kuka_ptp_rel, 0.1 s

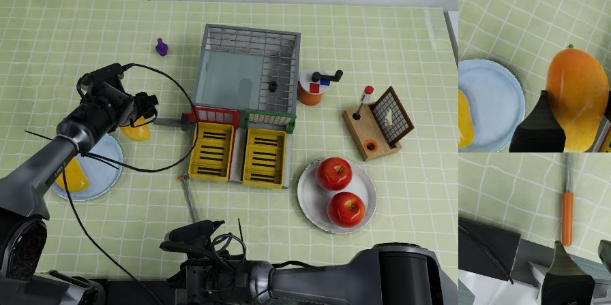R joints 87 101 -68 -14 56 76, 62 47 79, 16 6 -98, 33 -94 0, 43. L joints -19 93 -65 20 45 -54, 379 238 124, 41 13 -90, 40 -91 5, 60. Camera -6 0 850, 38 2 -92, 4 -100 0

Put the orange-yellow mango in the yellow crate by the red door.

R: GRIP(41.5)
L: PTP_REL {A1 -2.27, A2 0.33, A3 -0.84, A4 0.09, A5 0.39, A6 -0.07}
L: GRIP(49.6)
